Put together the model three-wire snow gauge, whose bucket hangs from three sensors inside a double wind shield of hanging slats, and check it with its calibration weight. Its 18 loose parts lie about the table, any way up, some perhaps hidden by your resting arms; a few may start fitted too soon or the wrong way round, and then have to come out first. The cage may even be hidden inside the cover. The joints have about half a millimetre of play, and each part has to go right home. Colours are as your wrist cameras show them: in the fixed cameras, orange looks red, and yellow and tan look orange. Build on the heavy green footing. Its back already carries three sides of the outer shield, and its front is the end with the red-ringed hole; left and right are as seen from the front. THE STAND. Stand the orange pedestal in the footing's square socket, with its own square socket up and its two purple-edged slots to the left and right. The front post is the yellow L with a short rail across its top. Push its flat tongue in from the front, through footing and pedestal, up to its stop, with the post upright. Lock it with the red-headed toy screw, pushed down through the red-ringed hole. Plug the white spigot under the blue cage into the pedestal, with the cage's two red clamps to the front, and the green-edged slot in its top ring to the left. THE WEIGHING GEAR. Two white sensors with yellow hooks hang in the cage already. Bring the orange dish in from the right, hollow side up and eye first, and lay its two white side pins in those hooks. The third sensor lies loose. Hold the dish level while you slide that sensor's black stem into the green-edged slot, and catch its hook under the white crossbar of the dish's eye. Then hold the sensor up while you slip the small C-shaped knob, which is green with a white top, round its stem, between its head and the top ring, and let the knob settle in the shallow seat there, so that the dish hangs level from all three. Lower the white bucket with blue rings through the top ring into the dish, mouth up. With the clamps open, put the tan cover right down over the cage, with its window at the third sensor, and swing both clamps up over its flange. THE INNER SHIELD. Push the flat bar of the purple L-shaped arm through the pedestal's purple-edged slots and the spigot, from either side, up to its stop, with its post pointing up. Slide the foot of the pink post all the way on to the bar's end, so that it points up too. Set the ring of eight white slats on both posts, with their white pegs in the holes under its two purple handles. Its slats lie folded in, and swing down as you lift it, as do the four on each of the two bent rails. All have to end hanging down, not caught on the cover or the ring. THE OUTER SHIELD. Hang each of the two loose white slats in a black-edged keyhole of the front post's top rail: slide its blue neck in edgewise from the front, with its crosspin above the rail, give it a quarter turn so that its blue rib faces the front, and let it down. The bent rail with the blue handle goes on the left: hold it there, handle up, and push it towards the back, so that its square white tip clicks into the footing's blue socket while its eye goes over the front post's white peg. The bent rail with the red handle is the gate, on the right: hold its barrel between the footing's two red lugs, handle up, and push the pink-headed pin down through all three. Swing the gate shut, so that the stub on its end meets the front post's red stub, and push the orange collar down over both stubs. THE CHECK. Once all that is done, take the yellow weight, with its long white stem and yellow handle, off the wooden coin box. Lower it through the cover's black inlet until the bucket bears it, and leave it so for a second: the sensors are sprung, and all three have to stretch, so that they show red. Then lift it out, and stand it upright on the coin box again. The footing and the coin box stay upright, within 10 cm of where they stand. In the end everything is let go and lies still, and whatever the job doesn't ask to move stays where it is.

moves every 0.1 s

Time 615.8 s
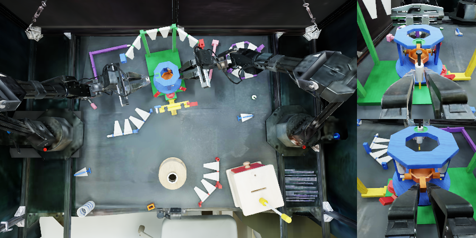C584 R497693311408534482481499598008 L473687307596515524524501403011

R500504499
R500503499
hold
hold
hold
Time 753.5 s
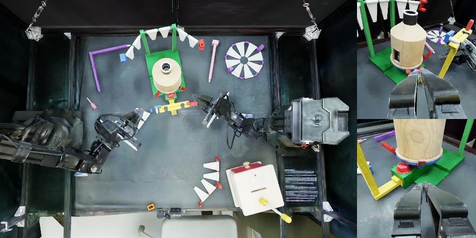C584 R513698294419518556556498583000 L469672277561519577579487441000

L483518510509495508500
L483519511509495508500
L487516508507497507500
L493518506505498506500
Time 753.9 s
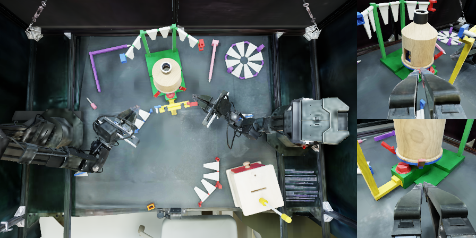C584 R513698294419518556556498583000 L466675280556516581583493444000

L498522505504499505500
L501525505504499505500
L502525506504499505500
L504523507504499504500
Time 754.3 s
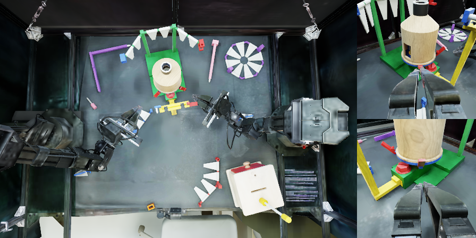C584 R513698294419518556556498583000 L467680281555515582583496445000

L504523507503499504500
L505522507503498504500
L504522506503498504500
L503521506503499503500
